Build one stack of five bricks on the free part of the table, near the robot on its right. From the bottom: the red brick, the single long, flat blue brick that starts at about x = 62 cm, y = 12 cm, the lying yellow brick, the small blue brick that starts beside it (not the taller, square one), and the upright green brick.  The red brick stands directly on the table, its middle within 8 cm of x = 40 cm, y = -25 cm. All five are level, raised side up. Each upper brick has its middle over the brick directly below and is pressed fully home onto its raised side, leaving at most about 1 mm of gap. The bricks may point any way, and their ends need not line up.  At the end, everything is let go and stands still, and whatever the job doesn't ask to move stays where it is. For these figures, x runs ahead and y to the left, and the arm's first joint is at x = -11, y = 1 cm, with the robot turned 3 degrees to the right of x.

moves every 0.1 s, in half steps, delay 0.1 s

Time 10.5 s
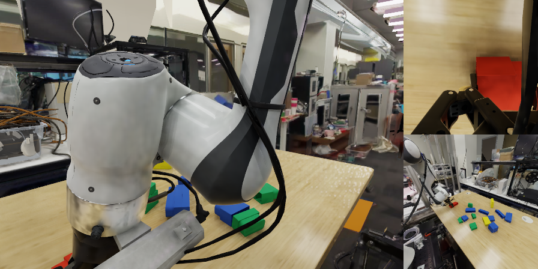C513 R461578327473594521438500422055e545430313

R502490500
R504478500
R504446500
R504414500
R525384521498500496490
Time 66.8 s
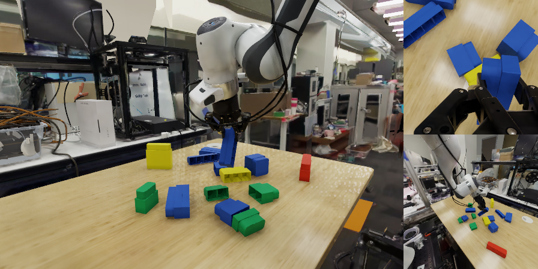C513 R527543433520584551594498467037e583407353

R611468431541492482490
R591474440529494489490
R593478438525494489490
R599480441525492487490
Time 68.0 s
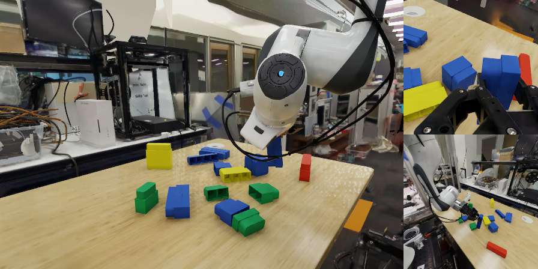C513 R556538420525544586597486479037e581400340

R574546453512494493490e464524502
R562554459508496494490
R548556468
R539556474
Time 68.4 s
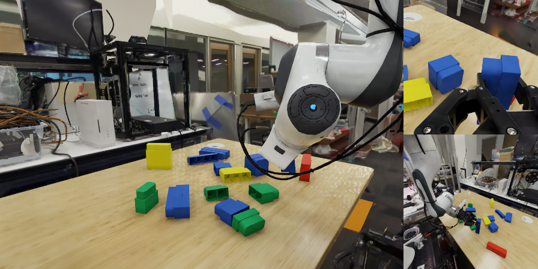C513 R564543415524535591597483481037e576404341

R535554482
R529554485
R527552487
R527550487
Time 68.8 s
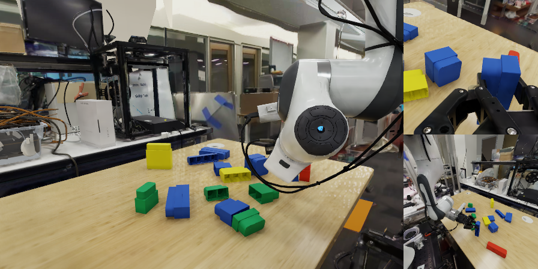C513 R565548415523534591597483482037e572408343

R527540485
R527536485
R525532485
R525530485
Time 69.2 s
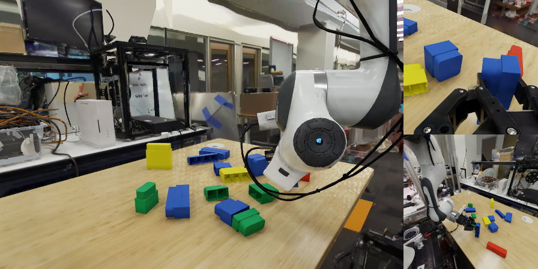C513 R565552415523534591597483482037e569412345

R527530483
R527530483
R527530483
R527526483
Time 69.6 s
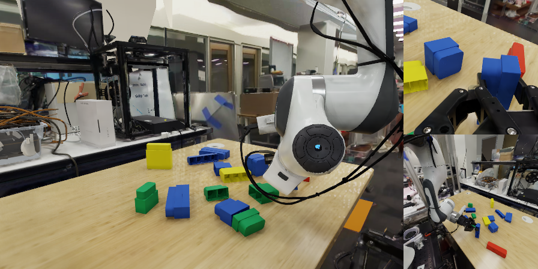C513 R565554415523534591597483482037e568413345

R527522483
R527518483
R527514483
R525512485
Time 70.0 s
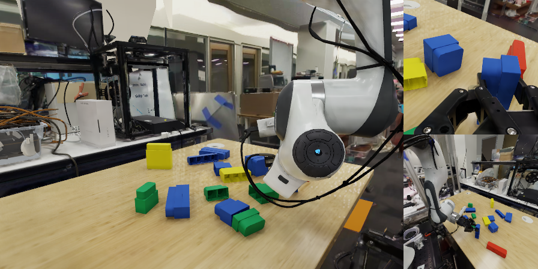C513 R565556415524534591597483481037e567415346

R521506487
R517506489
R517506489
R515506489
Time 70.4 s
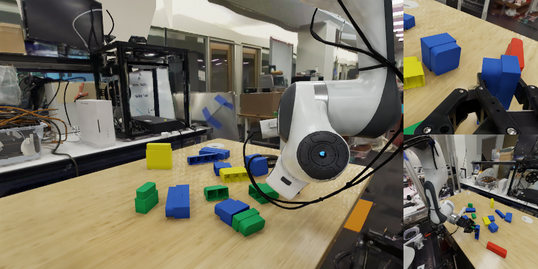C513 R566556414523534591597484481037e567415346

R513506489
R510506490
R508506490
R508506490
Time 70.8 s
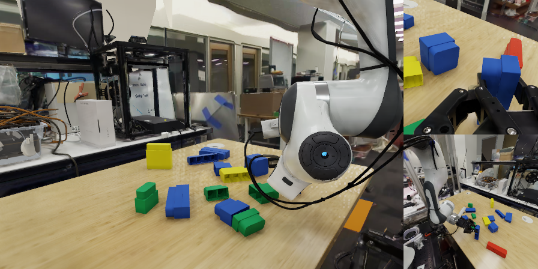C513 R567556414524534591597484481037e567415346

R508506492
R506506492
R506506492
R506506494
R506502494496502500540
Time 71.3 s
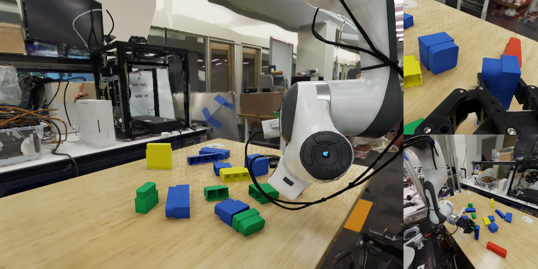C513 R567556414524534591597484481037e567415346

R506500494496502500540
R504500494496502500540
R502496498498502500540
R494490494498506502534
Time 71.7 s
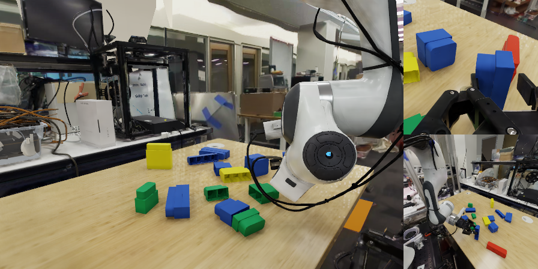C513 R568557413524535590597483481062e567415346

R491488488500510502526
R485484475500524504517
R478478465502536506508
R471478473504546506500
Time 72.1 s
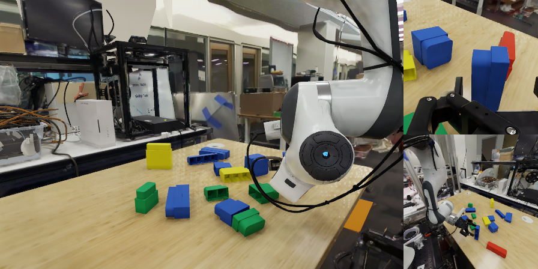C513 R569557409530537588595485473088e567415346

R467480486504552504500
R470484499504554504500
R474492505504556502500
R478500507502558502500
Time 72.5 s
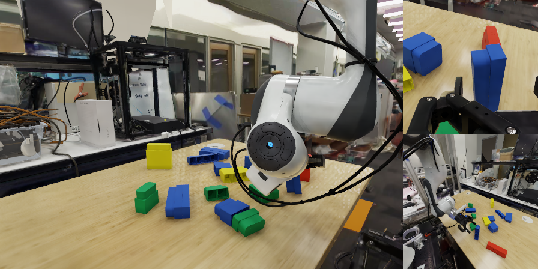C513 R566555407547537580588490453088e566415345

R480508505502558500500
R482514505500560502500
R484516503498560502500
R484516503498560502500
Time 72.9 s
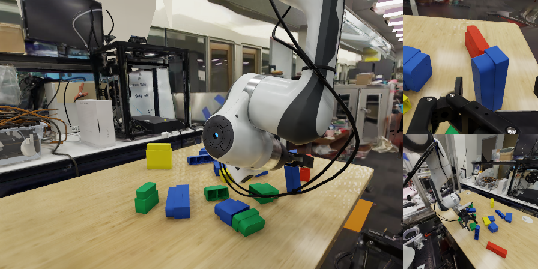C513 R564555408568538563570495428088e564420348

R484516503498560502500
R486516503496560502500
R486518501496560502500
R488518501496562504500
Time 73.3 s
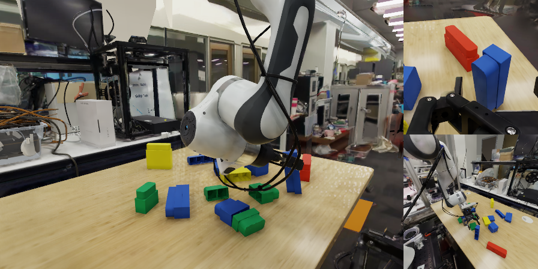C513 R564556410581539543547498412088e563426353

R488520499496562504500
R488520501494562506500
R488520501494560506500
R488520501494560506500
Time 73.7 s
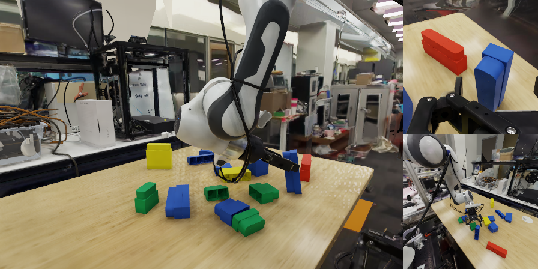C513 R565558412588541522524501403088e563432358

R488520501494560506500
R490520500494560506500
R490522500496560508500
R494522496496552506500
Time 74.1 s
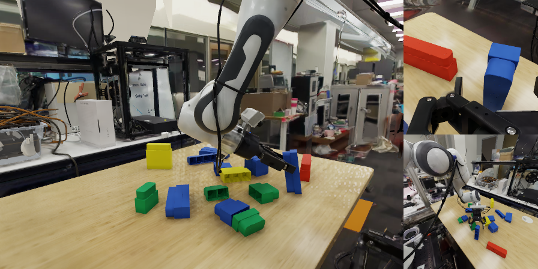C513 R568560414589545495494502400088e566440364

R494520492496544506500
R493518486496534504500
R489514481496528504500
R489510479496522502500
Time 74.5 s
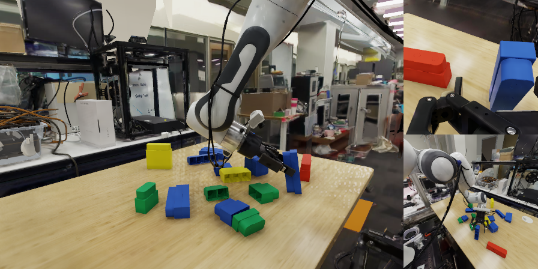C513 R571564414586547481477502403088e569444369

R489506479496520502500
R489504481496518502500
R489504483494518504500
R487500485494514504500
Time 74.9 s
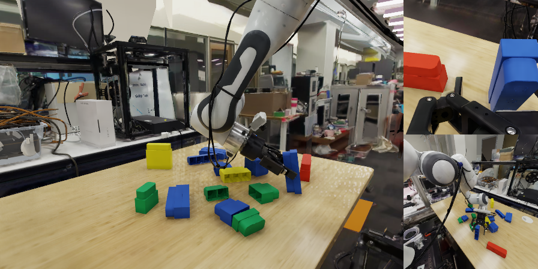C513 R572565413585547476471502404088e570446370

R483498485494512504500
R479498487494510502500
R477496485494508502500
R477496485494508502500
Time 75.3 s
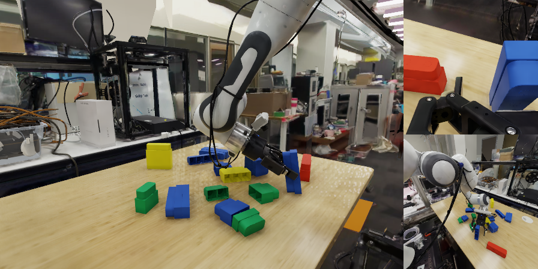C513 R573565414584547474470502405088e570446370

R477496485494508502500
R478496489496506502500
R484498493
R490500496
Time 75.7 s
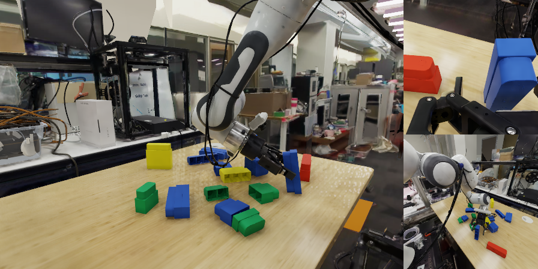C513 R570565412583548470466501406088e570447371

hold
hold
hold
hold
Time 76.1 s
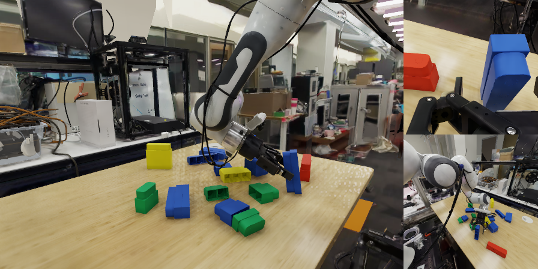C513 R570565411583547470466500406088e570448370

R502498502
R502498502
R502498502
R502498502
R502498502
R502498502
R502498502
R502498502
R502498502
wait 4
R500498500500500500460
